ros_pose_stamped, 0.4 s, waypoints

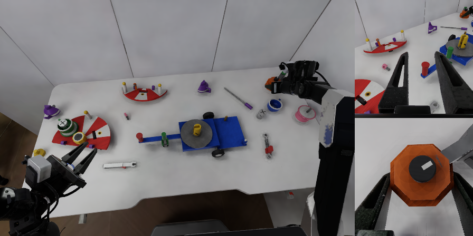R 587 -431 44, 71 2 -71, 5 -100 3, 60. L 266 286 221, 78 -63 0, -63 -78 0, 28. Camera 73 61 688, 51 -5 -86, -9 -100 0
right_pose: {position: {x: 0.5869, y: -0.4311, z: 0.0444}, orientation: {x: 0.923, y: 0.029, z: 0.384, w: 0.002}}
right_gripper: {position: 0.0596}
left_pose: {position: {x: 0.2663, y: 0.2863, z: 0.2213}, orientation: {x: 0.666, y: -0.234, z: 0.667, w: 0.237}}
left_gripper: {position: 0.0282}

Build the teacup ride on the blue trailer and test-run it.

right_pose: {position: {x: 0.5890, y: -0.4330, z: 0.0544}, orientation: {x: 0.916, y: 0.031, z: 0.400, w: 0.004}}
right_gripper: {position: 0.0445}
left_pose: {position: {x: 0.2661, y: 0.2859, z: 0.2216}, orientation: {x: 0.666, y: -0.234, z: 0.667, w: 0.238}}
left_gripper: {position: 0.0278}
